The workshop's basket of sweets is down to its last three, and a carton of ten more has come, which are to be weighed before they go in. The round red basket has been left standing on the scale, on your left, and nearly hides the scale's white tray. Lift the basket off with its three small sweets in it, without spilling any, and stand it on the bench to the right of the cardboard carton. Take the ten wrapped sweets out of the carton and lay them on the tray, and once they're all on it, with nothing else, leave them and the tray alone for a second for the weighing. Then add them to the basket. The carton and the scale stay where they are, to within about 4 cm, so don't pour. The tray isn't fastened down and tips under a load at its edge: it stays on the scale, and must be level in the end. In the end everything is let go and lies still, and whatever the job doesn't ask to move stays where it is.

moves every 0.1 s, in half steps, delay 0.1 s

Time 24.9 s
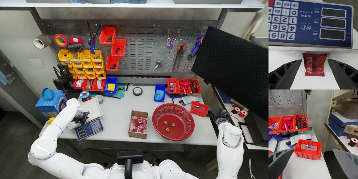C546 R651711395523547585597500474078e613717266 L388750396487597522414500448052e392660304

L529414491501488496500
L572432495507468491500
L611462495510450484500
L636492487505446481500
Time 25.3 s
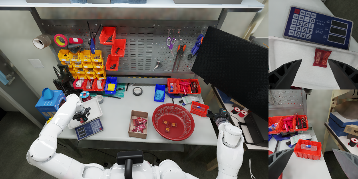C546 R651711395523547585597500474078e613717266 L402738395491597522430510430052e396653303

L638504490505444479500
L640510490503444479500e527488528
L640514490501444480500e526494534
L646514489501444478500
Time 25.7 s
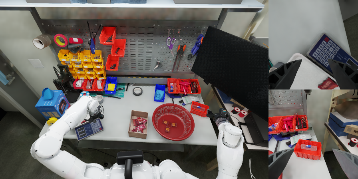C546 R651711395523547585597500474078e613717266 L431740393497597523469521407052e402649308

L644514490501444478500
L642514488499444478500
L642514488499444478500
L644516490497444478500
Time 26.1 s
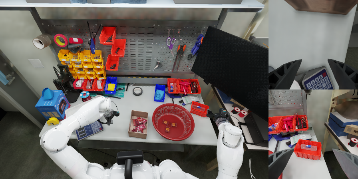C546 R651711395523547585597500474078e613717266 L460742392504597523517522404052e409649316

L646516487495444479500
L642516488495446479500
L640514492495442481500
L630512492495442483500e625446509
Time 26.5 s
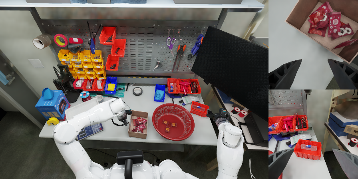C546 R651711395523547585597500474078e613717266 L485744390511597523551514415052e420648324

L626514490493442483500e639442496
L593510500496450488500e621450487
L564506506499462494500e595466485
L522500509502486500500
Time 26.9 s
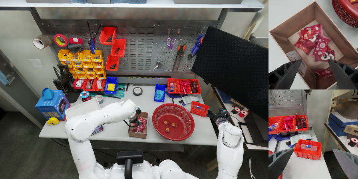C546 R651711395523547585597500474078e613717266 L505746387514597521575504434052e436642325

L501498508
L497498507
L499498504
L499498504
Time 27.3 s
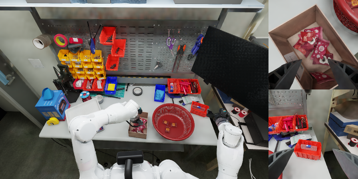C546 R651711395523547585597500474078e613717266 L505746388514597522575505434052e440641324

L499498504
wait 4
L504518499498506500500
L508538499494512499500
L517568493484522499500
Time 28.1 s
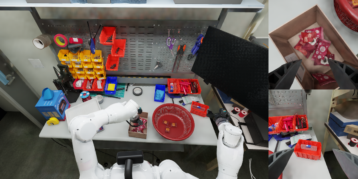C546 R651711395523547585597500474078e613717266 L506749389514597521572504431052e441644328

L521586491480528499500
L521592491482522499500e523558553
L517590489488514498500e534544537
L503570495494508501500
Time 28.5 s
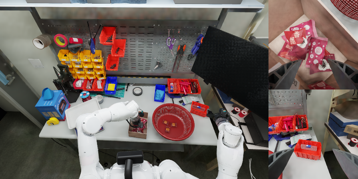C546 R651711395523547585597500474078e613717266 L510766388518598508560496420052e442654337

L499552494
L502526498
L500510498e512498498
Le512494496
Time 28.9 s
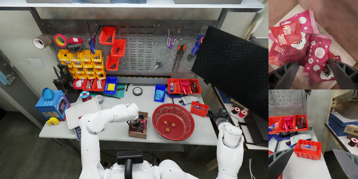C546 R651711395523547585597500474078e613717266 L509772387518598506560494420052e444657340

hold
hold
hold
hold
L502500500500500500460
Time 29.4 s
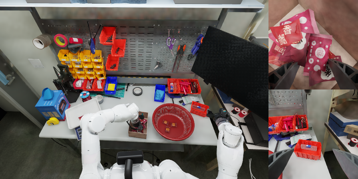C546 R651711395523547585597500474078e613717266 L509772387517598506559495420052e445656339

L502500500500500500460
L500500500500500500460
L500500500500500500461e511492494
L500500500500500500461e511492494
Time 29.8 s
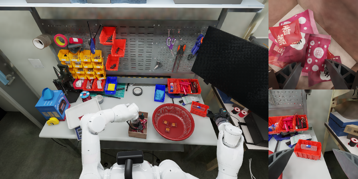C546 R651711395523547585597500474078e613717266 L510772387518598506559494420040e446656339

hold
hold
hold
L498482500
L496462499
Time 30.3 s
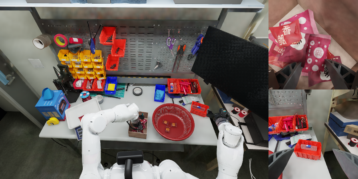C546 R651711395523547585597500474078e613717266 L509771387517598506559494420039e446654337

L490430502
L488408500e495448456
L472386504504496499490e487438443
L451376510504494501490
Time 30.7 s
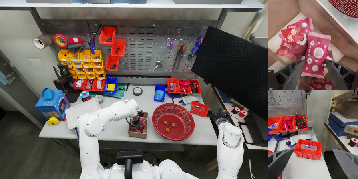C546 R651711395523547585597500474078e613717266 L506755387517598506560494420039e443647331

L415402513506480499490
L390432519508466497490e447454431
L361470520506460497490e451462431
L356486523508456497490
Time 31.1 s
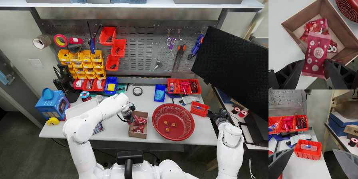C546 R651711395523547585597500474078e613717266 L486740390518598513574495433039e434639319

L351496521508454499490
L357496518506454497490
L357496518506454497490
L357496520508454499490e473492460
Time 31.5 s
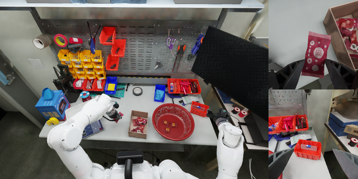C546 R651711395523547585597500474078e613717266 L457740395513597522592496461039e425636310

L359496520508454499490e483492466
L355496521508454501490
L353498521508454501490
L355496521508454501490
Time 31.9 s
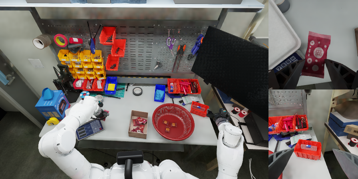C546 R651711395523547585597500474078e613717266 L429739399505595531600498492039e420635305

L355496521508454501490
L356494523509454503490
L355496521507454503490
L355498521507454503490
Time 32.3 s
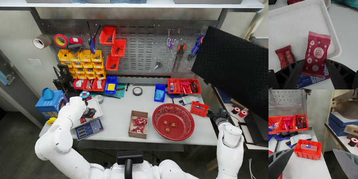C546 R651711395523547585597500474078e613717266 L400738403493593535597498524039e417637306

L353498521507454505490
L353498521507454505490
L362508522505456505490e458542531
L366520521503460506490e444556531
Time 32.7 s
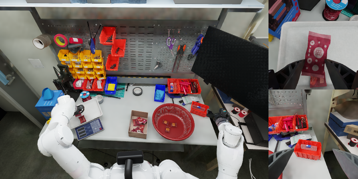C546 R651711395523547585597500474078e613717266 L371738407477591534584501554039e413643311

L420550521504476501490
L460572516502490502490
L489568508e461542508
L497550505e455538495
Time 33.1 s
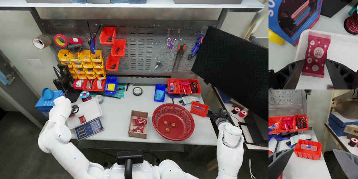C546 R651711395523547585597500474078e613717266 L359750410472591532578502563039e406651316

L507522509
L507506505
hold
hold
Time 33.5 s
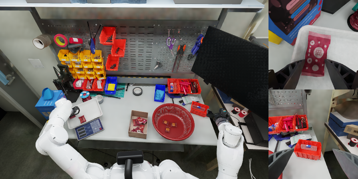C546 R651711395523547585597500474078e613717266 L359753411473591533578501563039e402655315

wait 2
L500498502502500500516
L500498502502500500516
L502480498500500500514
L505460493e475504471
L521430491498508502500e475496457
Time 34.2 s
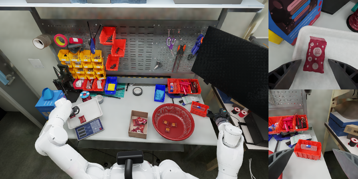C546 R651711395523547585597500474078e613717266 L359749409471590531577503563054e401654313

L543414493498518500500
L578432492487544508500
L603462488478568518500
L624490489476578518500e502490488
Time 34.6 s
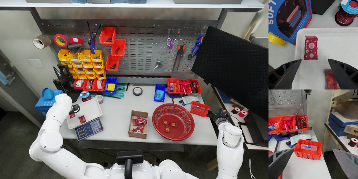C546 R651711395523547585597500474078e613717266 L372738406475592530592513537054e400651307

L624500489476580516500
L626506488476580514500
L623508487478580514500
L619508483478582516500
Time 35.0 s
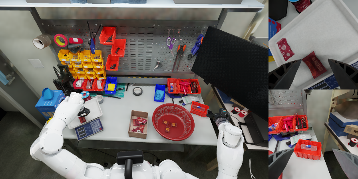C546 R651711395523547585597500474078e613717266 L396738404480594528594526477054e404647308

L621508483478582514500e553468518
L623508485480582513500e574458523
L613508482480582517500
L611508483482582515500
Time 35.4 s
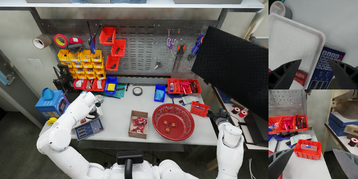C546 R651711395523547585597500474078e613717266 L420740401486596524561527425054e414642311

L617510484484584513500
L617510484486584512500
L617510482485584510500
L617510482485584510500
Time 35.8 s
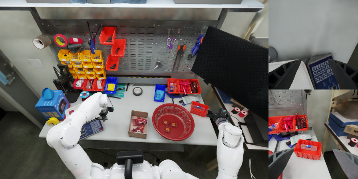C546 R651711395523547585597500474078e613717266 L443741398492598520504521402054e424639316

L617510484487584510500e531510532
L619508485489584508500e526514534
L623510485488584504500
L621510485491586506500
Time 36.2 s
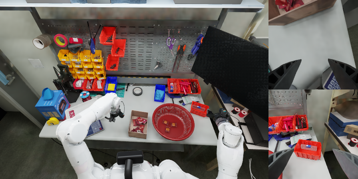C546 R651711395523547585597500474078e613717266 L466743395497599516445511417054e432641321

L619510485493586505500
L619510485494584503500
L619510485494584503500e536528539
L619508483496584503500e537532541
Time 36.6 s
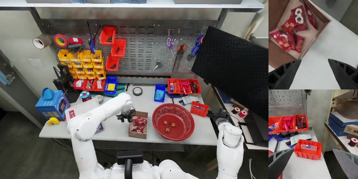C546 R651711395523547585597500474078e613717266 L489744392501599512407506464054e441644328

L621510481496582499500
L603510484498570498500
L585508489498558500500
L561504490498542500500
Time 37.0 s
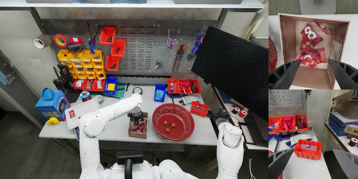C546 R651711395523547585597500474078e613717266 L509746390506599508401504515054e447650334

L545504493500528498500e509526521
L522502499500514498500e496520515
L512502496
hold
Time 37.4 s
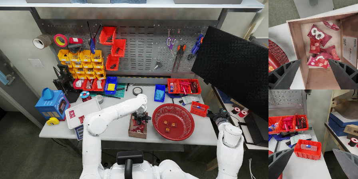C546 R651711395523547585597500474078e613717266 L515746389508599507404506528054e450653337

hold
hold
L497504509502488500495
L496508515504478499495
L492518524507462503500
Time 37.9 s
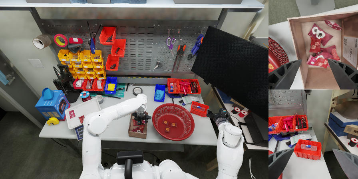C546 R651711395523547585597500474078e613717266 L515747391508599509402506520050e451653337

L490524528509450503500
L488532538511438504500
L483536545511428506500e539528514
L485540547511424508500e550544523
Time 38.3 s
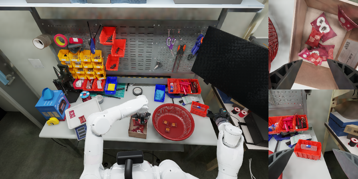C546 R651711395523547585597500474078e613717266 L512752399499598518403504476050e457656338

L489542544509422509500
L490542542508428511500
L490542542506434511500
L496554525503458506500
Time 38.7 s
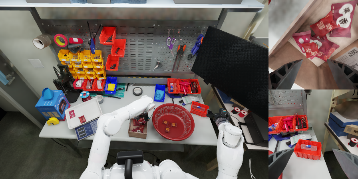C546 R651711395523547585597500474078e613717266 L509760407482596519429500430050e467666341

L500566512502482502500
L500556500
L500538498
L500518500e493516507
